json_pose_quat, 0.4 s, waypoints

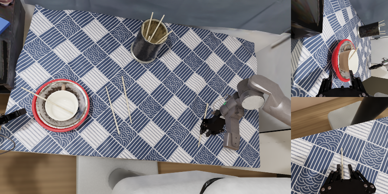R 200 -277 39, -40 16 -90, 36 93 0, 20. L 282 388 95, 48 -70 -53, 5 -58 81, 43. Camera 152 181 840, 23 -26 -94, -6 -97 25
{"right": {"position": [0.200, -0.277, 0.039], "rotation": [0.215, -0.177, -0.959, -0.042], "gripper": 0.020}, "left": {"position": [0.282, 0.388, 0.095], "rotation": [0.436, 0.865, 0.135, 0.208], "gripper": 0.043}}

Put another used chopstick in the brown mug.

{"right": {"position": [0.196, -0.278, 0.011], "rotation": [0.216, -0.174, -0.960, -0.036]}}
